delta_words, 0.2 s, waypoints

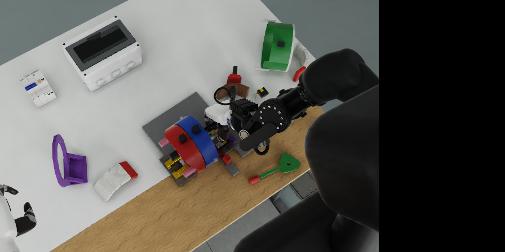R 67 1118 493, -48 75 -45, -58 11 80, 22, tips -110 116 151, -124 163 166, -106 114 121, -122 112 104, -143 110 95. L -343 882 246, 30 61 73, -66 -42 62, 26, tips 48 113 187, 51 175 197, 52 125 145, 71 130 131, 93 133 126. Camera 1173, 0 91 42, 100 0 0

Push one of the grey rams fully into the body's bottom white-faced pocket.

R left 5 down 1 near 6 tipaway 0 close 22t500500500i500500500 L right 0 open 4t500500500i500500500
